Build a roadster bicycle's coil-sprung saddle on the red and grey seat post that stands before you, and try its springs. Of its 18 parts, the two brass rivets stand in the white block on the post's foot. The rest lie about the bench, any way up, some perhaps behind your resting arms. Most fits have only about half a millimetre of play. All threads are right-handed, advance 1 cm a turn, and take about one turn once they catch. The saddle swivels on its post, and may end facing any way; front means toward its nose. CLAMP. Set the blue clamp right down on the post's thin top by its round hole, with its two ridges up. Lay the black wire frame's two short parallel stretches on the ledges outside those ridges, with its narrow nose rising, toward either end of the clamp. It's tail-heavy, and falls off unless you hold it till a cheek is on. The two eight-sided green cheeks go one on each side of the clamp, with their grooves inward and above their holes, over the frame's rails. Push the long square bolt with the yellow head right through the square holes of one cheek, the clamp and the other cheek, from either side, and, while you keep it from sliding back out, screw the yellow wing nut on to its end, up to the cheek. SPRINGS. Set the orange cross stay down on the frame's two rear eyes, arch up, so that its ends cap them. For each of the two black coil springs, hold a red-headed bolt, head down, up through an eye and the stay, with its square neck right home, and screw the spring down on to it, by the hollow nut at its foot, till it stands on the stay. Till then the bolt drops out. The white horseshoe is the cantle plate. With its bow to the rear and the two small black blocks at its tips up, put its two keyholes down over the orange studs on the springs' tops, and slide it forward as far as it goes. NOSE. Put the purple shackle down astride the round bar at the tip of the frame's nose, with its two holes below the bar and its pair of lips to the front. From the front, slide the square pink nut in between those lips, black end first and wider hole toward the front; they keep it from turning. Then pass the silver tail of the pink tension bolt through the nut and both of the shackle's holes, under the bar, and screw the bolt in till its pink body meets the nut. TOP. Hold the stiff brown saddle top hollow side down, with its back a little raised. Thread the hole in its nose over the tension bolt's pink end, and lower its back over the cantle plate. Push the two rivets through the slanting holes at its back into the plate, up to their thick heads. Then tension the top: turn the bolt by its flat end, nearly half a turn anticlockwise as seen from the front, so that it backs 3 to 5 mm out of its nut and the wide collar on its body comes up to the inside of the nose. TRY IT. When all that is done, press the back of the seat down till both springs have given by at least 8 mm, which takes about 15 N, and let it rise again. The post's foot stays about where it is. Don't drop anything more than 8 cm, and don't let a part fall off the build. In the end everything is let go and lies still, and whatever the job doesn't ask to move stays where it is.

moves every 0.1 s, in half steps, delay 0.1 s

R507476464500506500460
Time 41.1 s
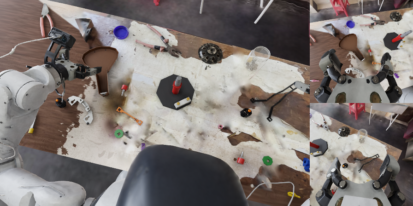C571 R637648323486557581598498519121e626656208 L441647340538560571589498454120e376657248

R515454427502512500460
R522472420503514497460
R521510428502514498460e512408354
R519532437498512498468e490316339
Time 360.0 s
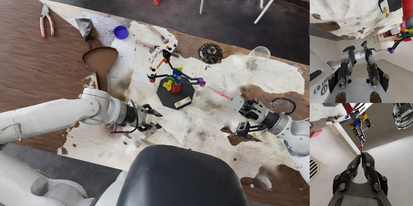C571 R570659307418508557447451431003e629636195 L506672291581559496520479596028e382621264

R495502503
R491504506
R493502504
R496500501
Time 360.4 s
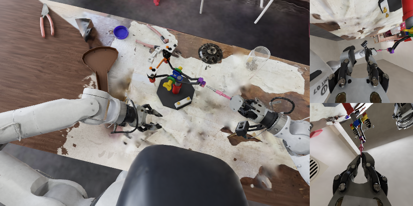C571 R569660307418508557447451431003e629636195 L506672291581559496520479596028e382621264

hold
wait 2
R493498504
R489500506
R487500505
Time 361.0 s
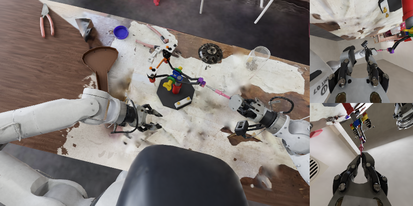C571 R568660308418508557447451431003e629635196 L506672291581559496520479596028e382621264

R487502505
R487500507
R489502504
R489502506
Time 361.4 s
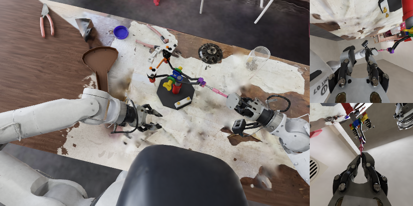C571 R566660309418508557447451431003e629634198 L506672291581559496520479596028e382621264

R487502507
R489500504
R489500506
R487502507
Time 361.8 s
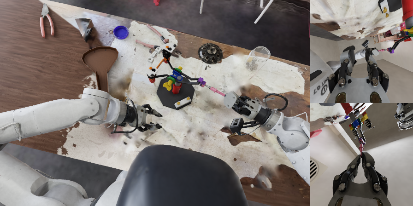C571 R564660311418508557447451431003e629634200 L506672291581559496520479596028e382621264

R489502506
R489502506
R487502507
R489502506e499508506
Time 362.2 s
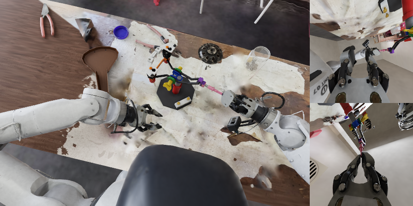C571 R562660312418508557447451431003e629633202 L506672291581559496520479596028e382621264

R494502501e500510502
R500500500
hold
R500500500
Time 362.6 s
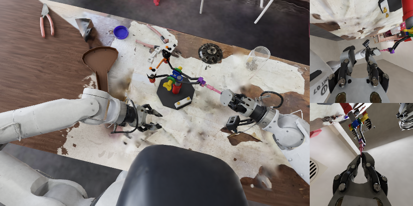C571 R561660313418508557447451431003e629634202 L506672291581559496520479596028e382621264

R502498498
hold
hold
hold
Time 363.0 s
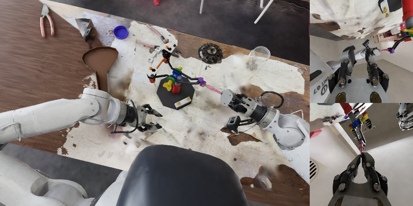C571 R561660313418508557447451431003e629634202 L506672291581559496520479596028e382621264

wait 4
R500500500465504526506
R500500500429508550500
R498504498416508557500
R498502498418508556500
R498502498418508556500
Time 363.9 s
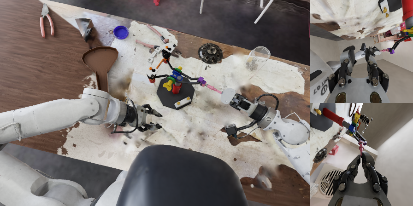C571 R561660313419508558470410470003e629633202 L506672291581559496520479596028e382621264

R498502498418506558500
R498500498420508558500
R498502500418508556500e502514498
R498500500418508556500e502514498
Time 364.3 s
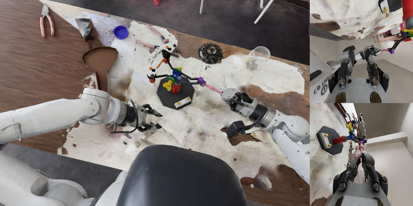C571 R561659313419509558512406531003e629633202 L506672291581559496520479596028e382621264

R498500500418508558500
R500502500418508556500
R500502502418508556500
R500502502420508556500
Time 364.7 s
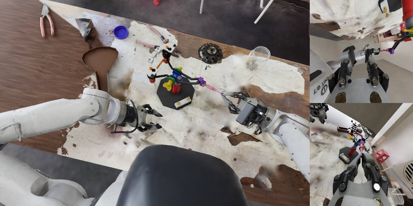C571 R561659313418509557548455575003e629634202 L506672291581559496520479596028e382621264

R500504502420508556500
R498504502418508555500
R498504500416508555500e500502502
R498502500413508560500e500506502
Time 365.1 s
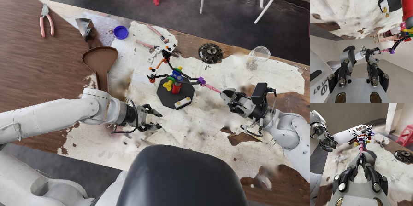C571 R561659314419509557557526578003e629633203 L506672291581559496520479596028e382621264

R498502498410508564500
R498502498406508565500
R498502498406508565500
R497502497443504539500
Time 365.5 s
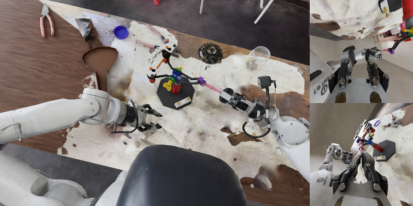C571 R561660314419509558536585538003e628633203 L506672291581559496520479596028e382621264

R500502498486498509500
hold
hold
hold
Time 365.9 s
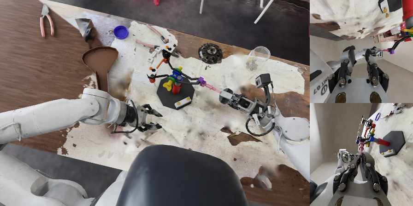C571 R561660314418509556527593524003e628633204 L506672291581559496520479596028e382621264

hold
R498502500464504524500
R498502500430508548500
R498502498422508556500
R498502498422508556500
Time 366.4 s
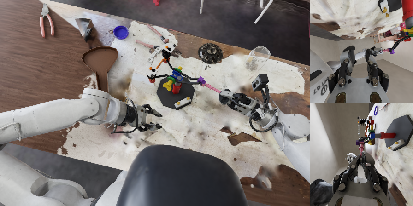C571 R561660314418509557504599491003e628633204 L506672291581559496520479596028e382621264

R498502498422508556500
R498500498422508556500
R498500500422508554500
R498500500423506553500e502516498
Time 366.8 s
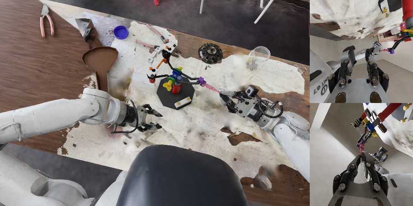C571 R561661314418508557464570438003e628634204 L506672291581559496520479596028e382621264

R498500500424508555500e501516496
R500502500422508556500
R497502497455504530500
R498502498491500504500
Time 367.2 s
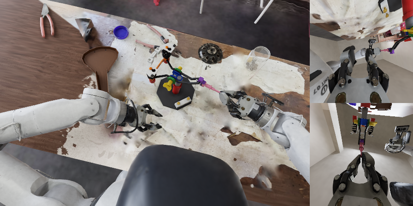C571 R560661314418507557444511418003e629635204 L506672291581559496520479596028e382621264

hold
hold
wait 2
R500500500500500500517
R500500500500500500517
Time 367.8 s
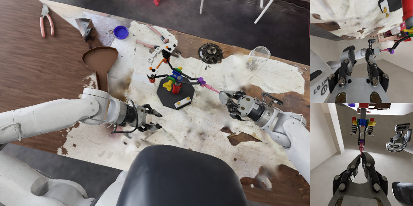C571 R560661314418508557444509418006e629635204 L506672291581559496520479596028e382621264

R500500500500500500511
hold
hold
hold
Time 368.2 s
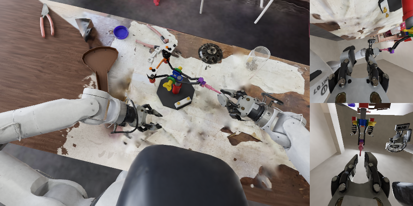C571 R560661314418508557444509418019e629635204 L506672291581559496520479596028e382621264

hold
R500500500536496476500
R500500500573492450500
R502498502584492443500
R502498500584492443500
R502498500583492441500
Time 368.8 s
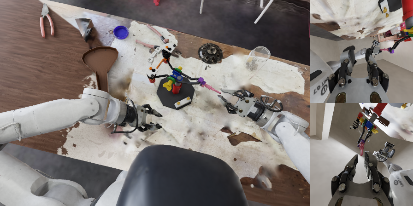C571 R560661314418508557462566435019e629636204 L506672291581559496520479596028e382621264

R500498500583492441500
R500496500584490443500
R500496498584490443500e502514498
R500498500583492441500e501516496
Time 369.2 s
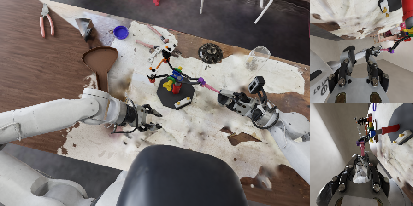C571 R560660314418509556503599490019e629636204 L506672291581559496520479596028e382621264

R502498502584492443500
R500500498584490443500
R500498500584492443500
R500498500584492443500
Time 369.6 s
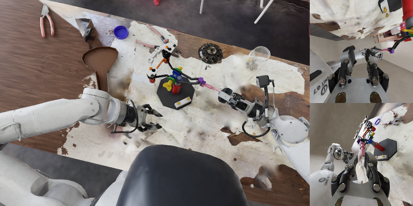C571 R560660314418509556543575551019e629637203 L506672291581559496520479596028e382621264

R498496498584492443500
R498498498584492443500
R497496497588490442500
R497496495554492464495
